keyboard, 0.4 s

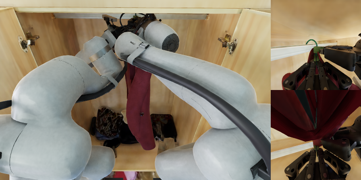R 3 139 792, -33 -6 94, -94 0 -33, 6. L -1 172 799, 69 -32 64, 69 2 -73, 6. Camera 1172, 0 59 81, 100 -1 0

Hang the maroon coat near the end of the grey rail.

R> d1 f5 x5 L> a8 r4 s8 z18
